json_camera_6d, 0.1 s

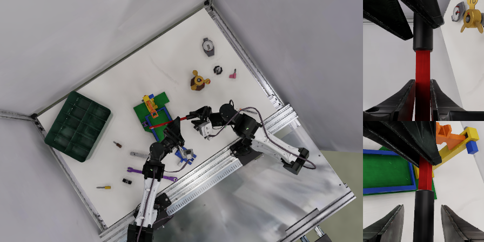R 49 -14 1157, -94 9 33, -23 -88 -42, 40. L -12 2 1159, 67 -68 29, -2 37 93, 14. Camera 1425, 0 -8 -100
{"right": {"position": [0.049, -0.014, 1.157], "rotation": [-0.254, 0.470, -0.846, -0.227, -0.879, -0.420], "gripper": 0.040}, "left": {"position": [-0.012, 0.002, 1.159], "rotation": [0.742, 0.630, -0.230, -0.024, 0.368, 0.929], "gripper": 0.014}}

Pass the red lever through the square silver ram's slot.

{"right": {"position": [0.042, -0.018, 1.159], "rotation": [-0.273, 0.459, -0.845, -0.197, -0.887, -0.418], "gripper": 0.039}, "left": {"position": [-0.012, 0.002, 1.161], "rotation": [0.741, 0.629, -0.235, -0.023, 0.374, 0.927], "gripper": 0.000}}
